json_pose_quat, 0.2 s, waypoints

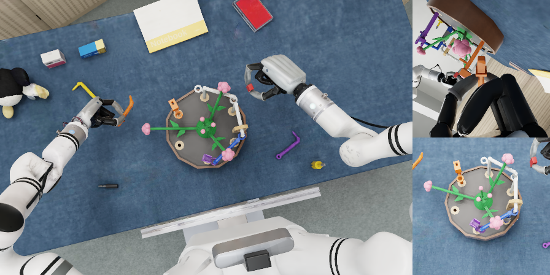R 403 -120 221, -12 84 -52, 98 20 10, 15, tips -20 103 112, -37 117 136, -30 83 79, -44 83 63, -60 81 54. L 431 239 119, -6 -96 -29, 83 12 -54, 8, tips 14 101 114, 41 112 136, 32 81 77, 43 81 61, 56 86 48. Camera 225 42 1008, 10 -2 -99, -24 -97 0
{"right": {"position": [0.403, -0.120, 0.221], "rotation": [0.350, -0.535, -0.690, -0.341], "gripper": 0.015, "thumb": [-0.020, 0.103, 0.112], "index": [-0.037, 0.117, 0.136], "middle": [-0.030, 0.083, 0.079], "ring": [-0.044, 0.083, 0.063], "little": [-0.060, 0.081, 0.054]}, "left": {"position": [0.431, 0.239, 0.119], "rotation": [0.261, 0.394, 0.700, -0.535], "gripper": 0.008, "thumb": [0.014, 0.101, 0.114], "index": [0.041, 0.112, 0.136], "middle": [0.032, 0.081, 0.077], "ring": [0.043, 0.081, 0.061], "little": [0.056, 0.086, 0.048]}}

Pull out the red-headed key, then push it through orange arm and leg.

{"right": {"position": [0.403, -0.119, 0.221], "rotation": [0.355, -0.539, -0.686, -0.337], "gripper": 0.000}, "left": {"position": [0.463, 0.200, 0.139], "rotation": [0.278, 0.202, 0.708, -0.617], "gripper": 0.000, "thumb": [0.015, 0.101, 0.114]}}
